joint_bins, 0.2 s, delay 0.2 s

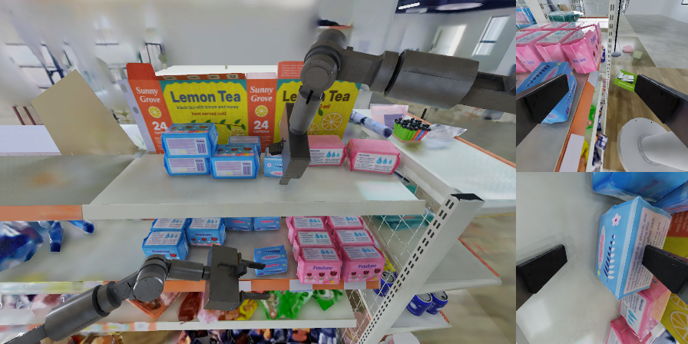R joints 24 90 -2 -67 89 82 -22, 587 -75 403, 48 8 -87, 88 -1 48, 94. L joints 52 75 -27 -99 -65 42 28, 412 -14 97, 12 -89 -44, -99 -12 -2, 85. Torso joints 397. Base. Head 0 33. Camera 55 0 733, 84 0 -55, 0 -100 0

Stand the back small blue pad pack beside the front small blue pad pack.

133 126 129 115 134 132 138 255 109 139 133 109 134 165 96 253 128 128 128 128 128 128
